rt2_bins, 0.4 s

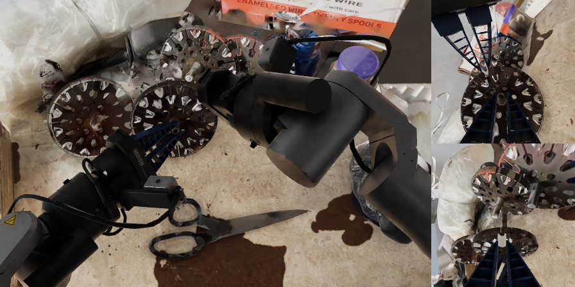R 512 8 120, 54 45 -71, -31 -68 -66, 11. L 484 61 77, 69 -70 -17, -48 -28 -83, 14. Camera 138 12 825, 39 -2 -92, -5 -100 0

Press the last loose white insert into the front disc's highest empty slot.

0 132 129 125 133 140 138 241 128 128 128 128 128 128 236
